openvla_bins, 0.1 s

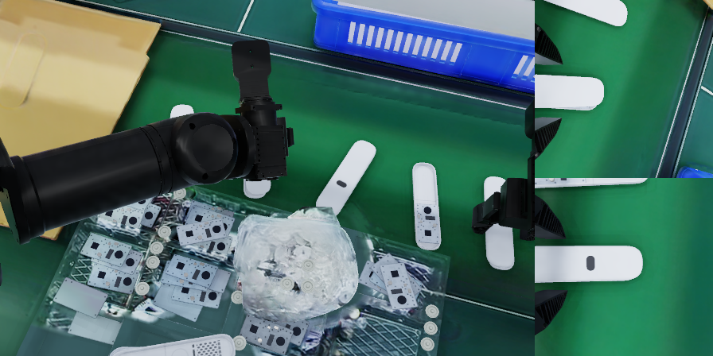R 346 74 850, 4 32 95, 99 14 -9, 54. L -20 -60 911, -5 -5 100, 100 -8 5, 56. Camera 762, 0 -52 -85

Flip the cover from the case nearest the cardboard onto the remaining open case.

128 128 128 128 128 128 150 128 129 131 128 128 128 150
